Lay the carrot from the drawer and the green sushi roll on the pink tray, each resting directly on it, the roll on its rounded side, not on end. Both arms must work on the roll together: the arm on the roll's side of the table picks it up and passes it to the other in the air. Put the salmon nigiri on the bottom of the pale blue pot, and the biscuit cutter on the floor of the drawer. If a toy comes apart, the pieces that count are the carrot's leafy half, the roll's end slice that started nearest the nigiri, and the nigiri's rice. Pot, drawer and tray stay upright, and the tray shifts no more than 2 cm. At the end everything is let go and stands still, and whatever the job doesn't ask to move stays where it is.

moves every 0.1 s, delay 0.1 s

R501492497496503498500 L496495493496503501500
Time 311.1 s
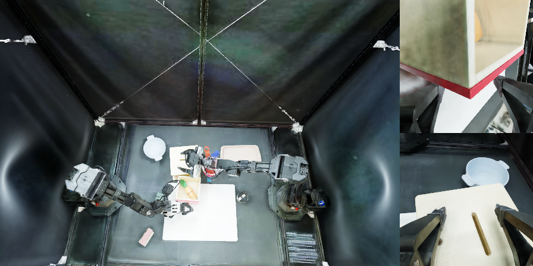C565 R480778341412541522516483597063 L494800286577564510564423497063

R502483494492505495500 L492491485492506501500
R504475488488507493500 L486483478488509502500
R503466483486508493500 L482478475486511503500
R501460478485508494500 L475479476487512506500
R501460476487507494500 L471480479489512507500
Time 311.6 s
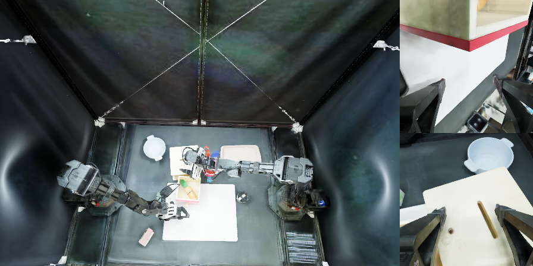C565 R484777338421557522525497597063 L488796277573568490568427501063

R499466481492505497500 L478485486492508505500
R499470482492505497500 L476487488493508507500
R500473479491505496500 L471487488493509509500
R500473481492504497500 L473488489495508508500
R499475479492504496494 L471488490498508508500
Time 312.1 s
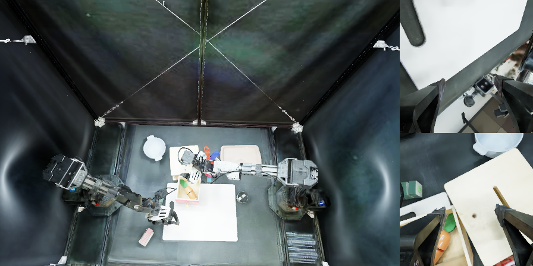C565 R486773329433572519534508594063 L476790269561573471576435498063

R500476479491506495494 L467489488499510509500
R500477481492505496500 L470489488500510508500
R500482479492505494495 L469490486502511509500
R500486478491506492500 L466489484504512510500
R499489481493505494500 L474489487504510508500
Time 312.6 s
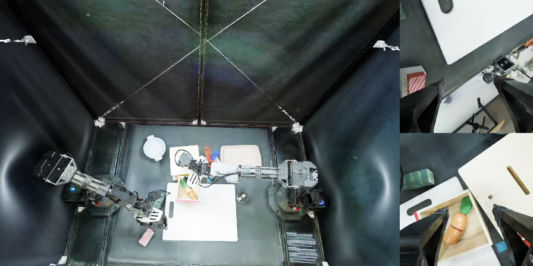C565 R489770321445582514544514589055 L462787264544582463584448487063

R500493480493505492500 L476486486506511507500
R500496480492507489500 L472487485508512508500
R500501480492508486493 L471491484510513509500
R499504483492509486493 L473496485512513510500
R499507488493510486493 L481504490513510510500
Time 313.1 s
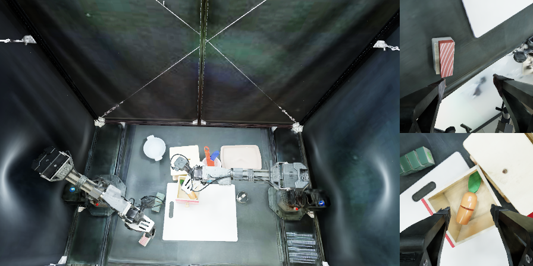C565 R491774314465593508556514581049 L448784258525591467587464466063

R498508491494510487500 L486510492514508511500
R496501494497506492500 L493508495510505507500
R495499497497506493500 L498507497509503506500
R494498497497506494500 L501508498510501506500
R495498498497506494500 L500509498510501506500
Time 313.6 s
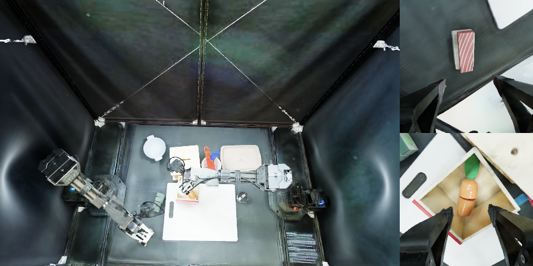C565 R492782311487599503568507573044 L442789256509598482586483452063

R495495499498505497500 L500505497507501504500
R495495501499505498495 L502504498506501503500
R494495501499505498495 L503505499506500503500
R495495501499505497500 L502505499506500503500
R495496502499505497500 L502505498506500503500
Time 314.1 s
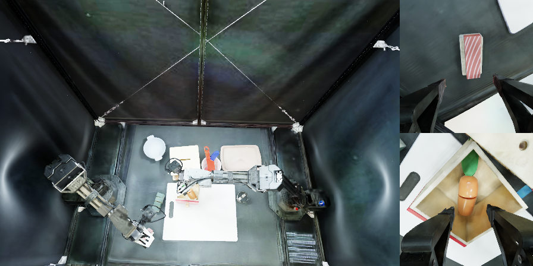C565 R492786310498600501573501568040 L441792255502600494586496449063

R495493502500504499500 L502503498505500502500
R495490503 L502501498
R495488503500502503500 L503499498
R494488503500501504500 L503498498
R494488503500501504500 L503498498
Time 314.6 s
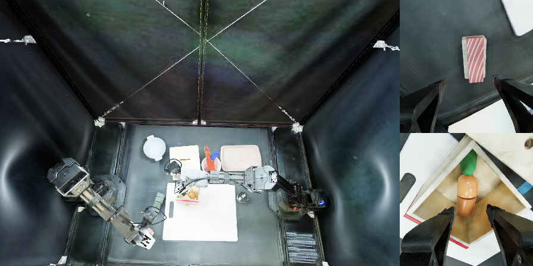C565 R493788309503600500575498566040 L441794255499600499586501449063

R494487503501501504500 L503497498
R495488504501502503500 L503497498
R495487504501502504500 L502497498
R495488503501501504500 L503497498
R495488503501501504500 L503498498
R496488503501501503500 L503497498
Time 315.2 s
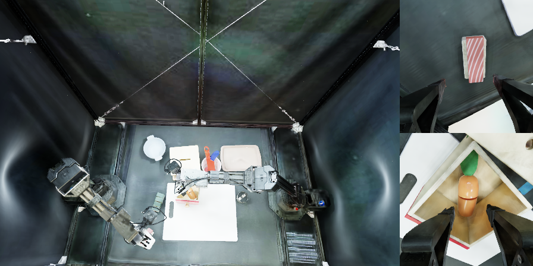C565 R492788309503600500575498566040 L441794255499600500586501449063

R496487503500501503500 L503497499
R496487504500501503500 L503497498
R495487503501501504500 L503497498
R495488504501501504500 L503497498
R495487503501501504500 L503497498
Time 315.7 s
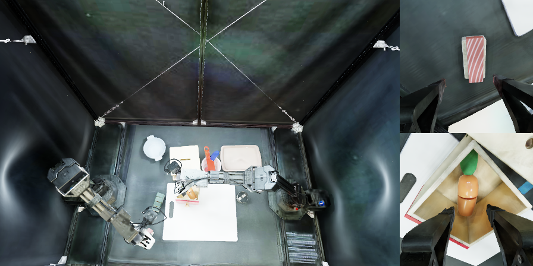C565 R492788309503600499575498566040 L441794255499600500586501449063

R496488503501501503500 L503497498
R496488503501501503500 L502498499
R496487503500501503500
R495487503500501503500
R495487503501501504500
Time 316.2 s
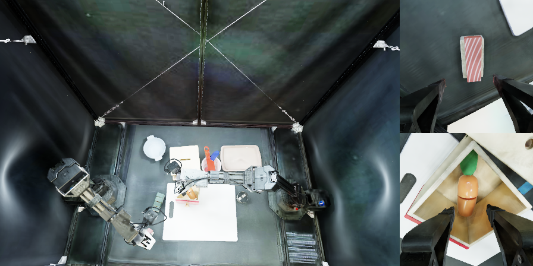C565 R492788309503600499575498566040 L442794255499600499586500449063

R495487504501501504500
R495487503501501504500
R496487503501501503500
R496487503501501503500
R496487503500501503500
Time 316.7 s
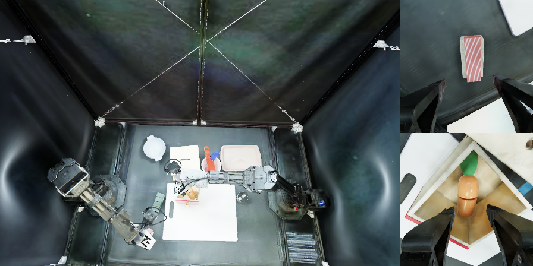C565 R492788309503600500575498566040 L442794255499600499586500449063

R495487503500501504500
R495487503500501504500
R494487504501501504500
R495487504501501504500
R495487504501501504500
R496490503501502504500 L501503500
R498492503501502504500 L502505501
R499493502501503503500 L502507502
R500493502501503503500 L503508503
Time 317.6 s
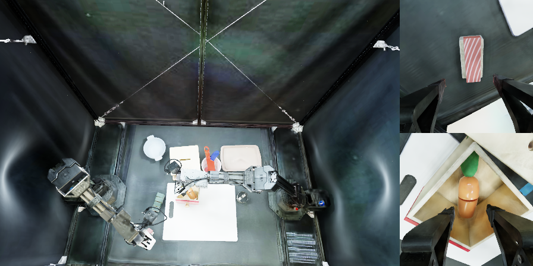C565 R492789309503600500576498565040 L442794255499600499586500449063

R500493502501503503500 L502509504500499501500
R499493503500502504500 L502509505
R499492503500502504500 L501510506
R498491502501501504500 L500511506
R498490503501501504500 L499511506
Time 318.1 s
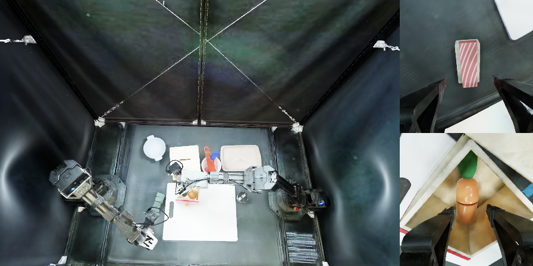C565 R493794309504600499577498564040 L444797255500600499586499450063

R497490503501501504500 L498511505
R497491502501501504500 L498511505
R497491502501501504500 L498511505
R497491503501502504500 L498511505
R497492503500502504500 L498512504
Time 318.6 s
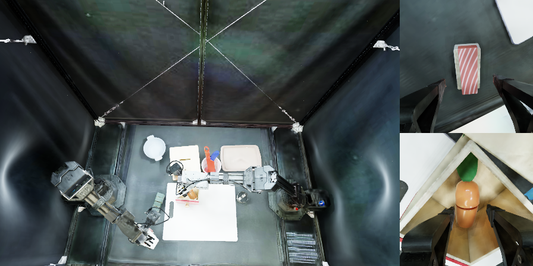C565 R494796309503600500577498564040 L444800255500600499586499450063

R497492503500501503500 L497511504
R497493502501501503500 L497511504
R497495503501501503500 L497511505
R497496502501501503500 L497510505
R497498502 L497510504
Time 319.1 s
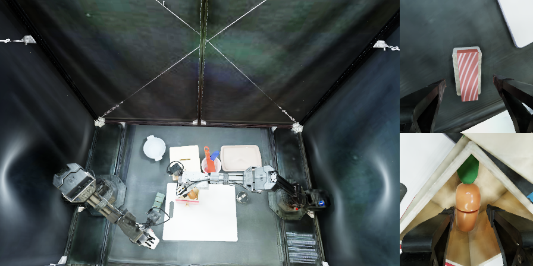C565 R493798309502600500577499563040 L444803255500600499586499450063

R497499503 L497511504
R498499503 L497511504
R498500503 L497508505
R498501503 L496506505
R498501502 L497503504
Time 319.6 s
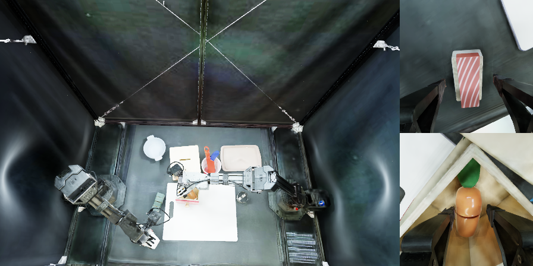C565 R493800309502600500577499563040 L444806255500600499586499450063

R498500502 L497503504
R497500503 L497503505
R497500503 L498503505
R498503503 L497503504
R500500500500500500500 L500500500500500500500
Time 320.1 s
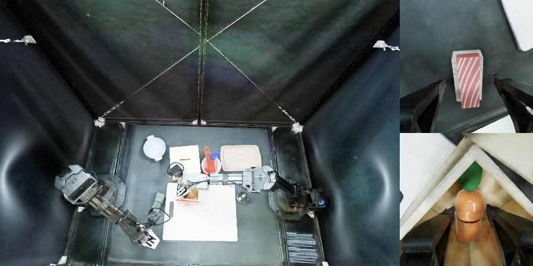C565 R493802309501600500577500563038 L444806255500600499586499450063

R500500500 L500500500
R501499500
R500498501
R499497501
R499497501
R500497501 L500502500
R499497501 L500504500
R499497501500501500462 L500504500500500500460
R500497501500501500462 L499502500500500500460
R499497501500500501466 L499501501500500500460
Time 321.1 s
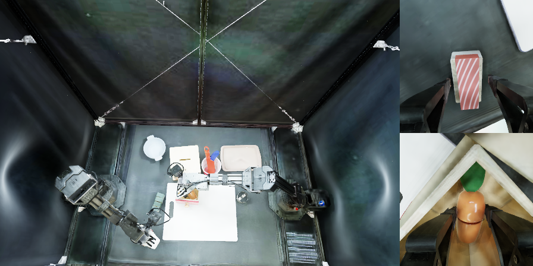C565 R493803309501600500577499564035 L445807255500600499586499450043

R499496502500500501467 L499501501500500500465
R499496501500500501467 L499501501500500500465
R500500500500500500490 L500500500500500500465
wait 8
R500490501 L500489500
R500480500 L500478500
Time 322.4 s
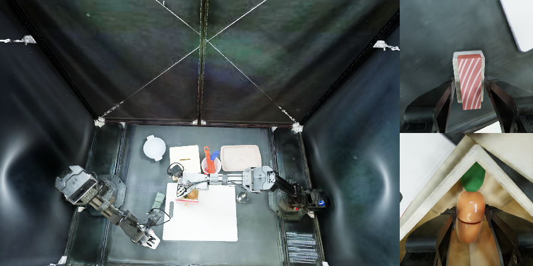C565 R493803309501600500577499564034 L445806255500600499586500450036

R499467500 L501458500499498499490
R496454501 L501442499499496499490
R493436502500500504490 L501438511499490499490
R492421501501500505490 L500442524499486499490
R495419501501500507490 L501462536499486499490
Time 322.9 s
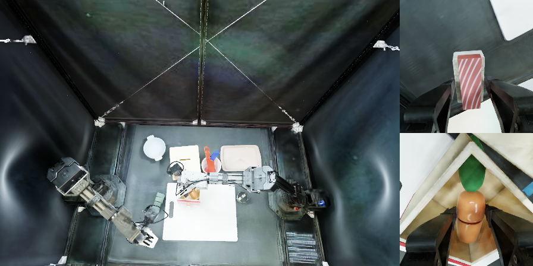C565 R495794309508600499577495564034 L444788257499600499590500456036

R498426502501500507490 L502481541499488500490
R500433501501500507490 L501494543499490500490
R499446501501500506490 L498499534500493501490
R511455501501500506490 L497500533500494500490
R524462501501500506490 L496501537500493501490
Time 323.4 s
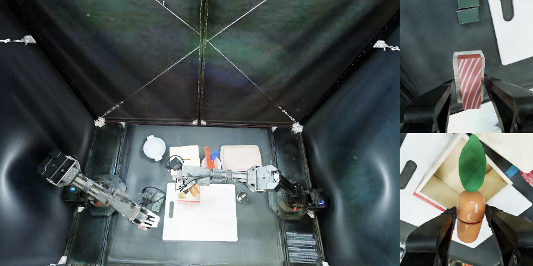C565 R496774309507600499577496564034 L446780273501600498595499470036

R534465501501500506490 L497501543500492501490
R527472502501501505490 L498501534500493501490
R529479502501500505490 L497501533500493501490
R534485503501500504490 L497502536500493501490
R540487503501501504490 L496502542500491501490
